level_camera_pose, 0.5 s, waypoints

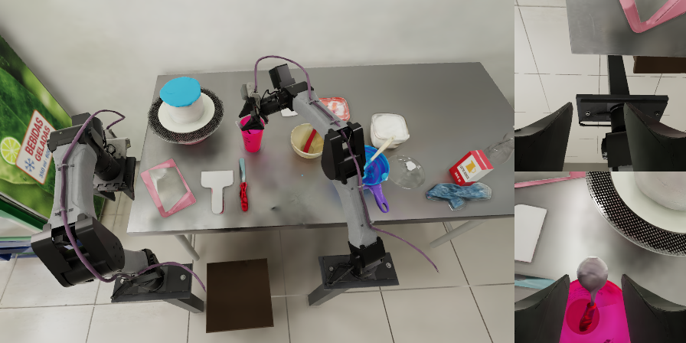R -49 736 645, -92 38 -11, -19 -17 97, 51. L -380 710 349, -1 99 13, 100 0 7, 50. Camera 890, 0 86 52, 100 0 0
R488684411408538489481483597051 L405678337499599513600500507050

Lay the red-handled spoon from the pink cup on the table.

R485686411409539490481482597050
